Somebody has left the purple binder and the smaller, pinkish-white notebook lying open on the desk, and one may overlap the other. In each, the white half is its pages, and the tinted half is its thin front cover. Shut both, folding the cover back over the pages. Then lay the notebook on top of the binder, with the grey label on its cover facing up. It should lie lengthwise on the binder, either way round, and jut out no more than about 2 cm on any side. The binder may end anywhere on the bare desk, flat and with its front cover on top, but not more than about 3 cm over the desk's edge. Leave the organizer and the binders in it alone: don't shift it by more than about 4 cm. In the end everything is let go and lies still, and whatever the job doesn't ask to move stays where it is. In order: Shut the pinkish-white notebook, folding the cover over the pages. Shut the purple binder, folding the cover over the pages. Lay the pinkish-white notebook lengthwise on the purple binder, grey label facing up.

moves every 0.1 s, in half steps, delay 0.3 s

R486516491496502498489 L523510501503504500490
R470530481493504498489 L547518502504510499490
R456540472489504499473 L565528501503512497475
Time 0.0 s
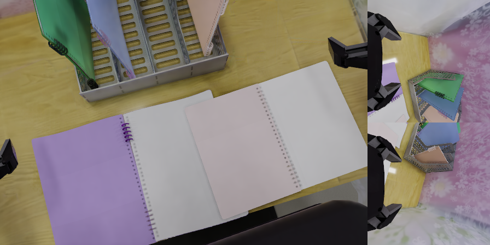C578 R567651324462557573586495550107e593646210 L408660275498561579600498504107e440643161

R455544470487506498479 L568530501504512499481
R454544472490506498487 L572532500504514496488e507476459
R467528481494502500500 L546524497502508496500e493480471
R469530480492502499480e499498496 L543524497501510499482
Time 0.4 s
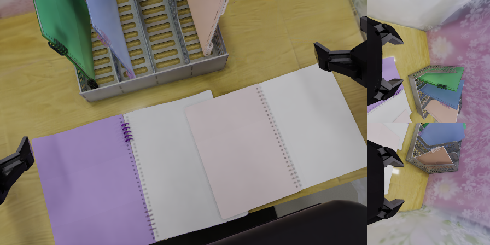C578 R561659320467563571589495546079e591646208 L419664276504557582600499496082e443641156

R465540478490506498480e493500495 L558526502504512499482
R456546472487504498487 L569534500503514497488
R469532480492502499500 L544520499503508497500
R473530484494502500481 L543522500503508497482
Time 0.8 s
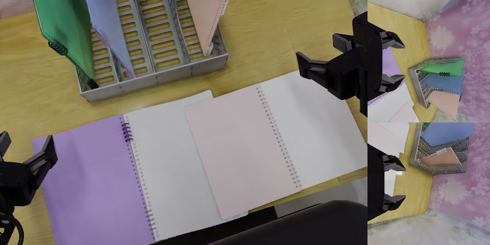C578 R555665316471567569591496542060e588647206 L429669277511555583599497489065e444638151

R469542480490506498481 L556526504504512499482e482486489
R458552473487506498487 L571534502504514499488e481486490
R470532484493502501500 L544522499501510499500
R474534486493502501492e495500497 L544524499501508499482
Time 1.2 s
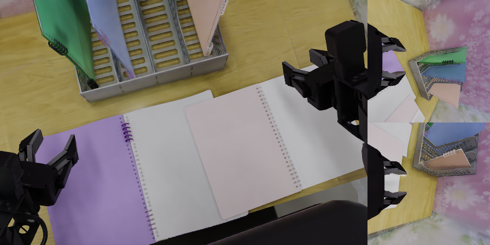C578 R550672312473571565592497540047e585647204 L438672277516552584598497483053e445636149

R473548481490506498493e490502498 L556526504506512500482
R467558478487506498495 L571534502506514498488
R475534484492502499500 L542522503503508497500
R486524493494502500500 L542522503501508499482
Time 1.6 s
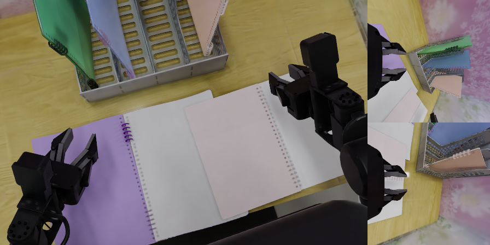C578 R543682308477576561593499536033e580648203 L451678278524549584597497474032e443635148

R493530498496504498500 L555524505504512499482
R489536494494504500500e504500504 L568532504506514498489
R493522495e515500508 L541520504504508499500
R504506502 L541524504503508497487
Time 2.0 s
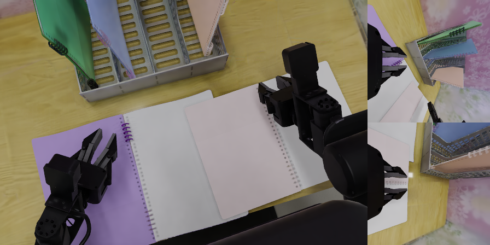C578 R540689306480579558594500534032e578648202 L461683278530546583594497467014e443636149

L552528508506512500487
L565536507504514499495
L541520504503508497500
Re523498511 L538522507504508499500
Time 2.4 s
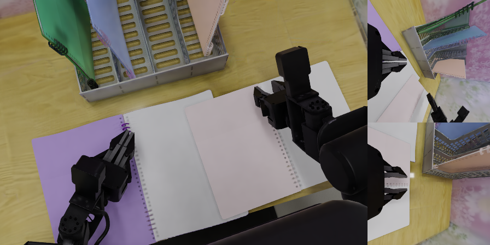C578 R539692305480580557594500533032e579648203 L471688279537543582592498460000e443638152

Re529498512 L545528508506510500500
R508502503 L546530507503510497500
L537522505503508497500e493512522
L525514504504506499500e490508516
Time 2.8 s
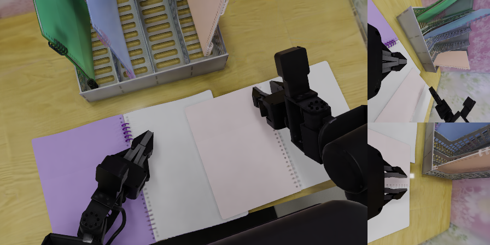C578 R539692305480580557594501533032e581648204 L480694280543541581589499453000e444641156

Re526496512 L520514504
Re530496513 L517514504500504500500
R507500502 L515510505501504499500
L512508505
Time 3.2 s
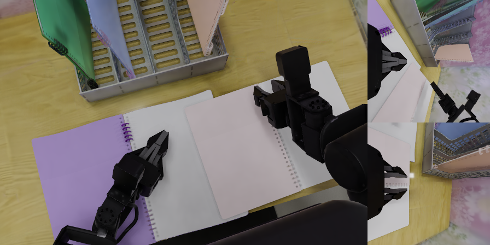C578 R538692305479580557594501533032e582648204 L486698281547539580586499450000e444643159

L511508504503502500500
Re532496515 L510506502e491504511
Re536494516 L508506503500502500500e488504511
R505502503 L510508502
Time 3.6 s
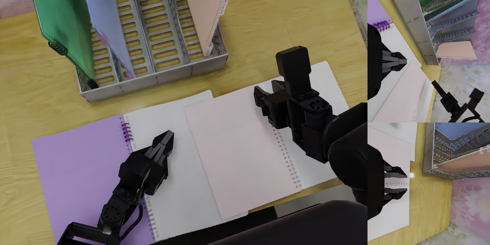C578 R539692305480580557594500533032e585647206 L489700282549537579585499448000e444645161

L507506502500502500500
L504502502
Re519496510
Re518496508
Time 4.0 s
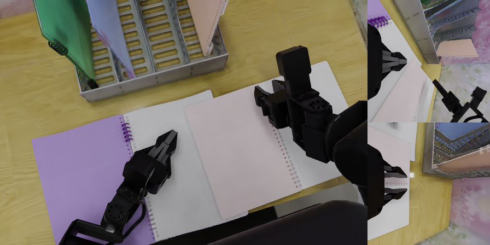C578 R539692306480580557594500533032e589647207 L490701282549538578585499447000e443645163

hold
hold
hold
hold
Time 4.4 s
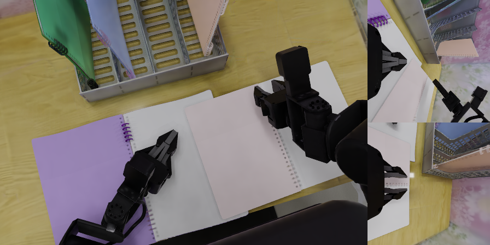C578 R539692305480580557594500533032e590647208 L490701282550538578585499447000e443645163

hold
hold
hold
hold
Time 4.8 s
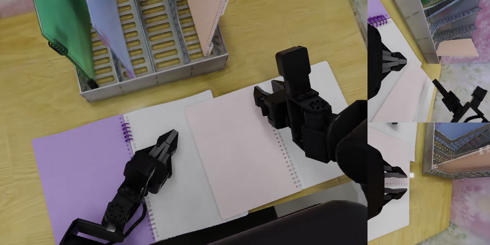C578 R539692305480580557594500533032e590647208 L490701282550537578585499447000e443645163

R501522507496500498500
R502544514492502497500
R502552514492502497500
R501552510492502497500e508504530
R501542504495502497500e518498524
